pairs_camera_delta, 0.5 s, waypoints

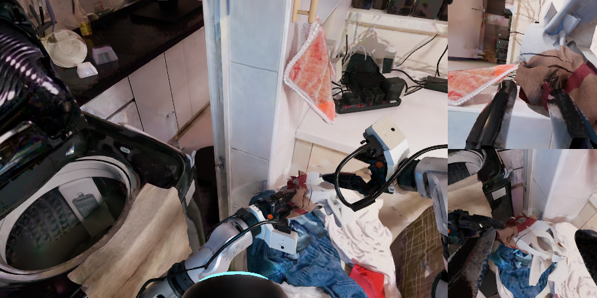R 225 32 544, -51 -6 86, 78 -44 44, 75. L 143 109 633, 80 -35 49, 6 85 52, 24. Camera 700, -4 -73 -68

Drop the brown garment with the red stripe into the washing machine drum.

R: position x=+23 y=-16 z=-44 rotation rx=-0.1 ry=+4.2 rz=+4.0 grip=+1 | L: position x=+0 y=-1 z=+0 rotation rx=+0.1 ry=+0.0 rz=+0.0 grip=-24
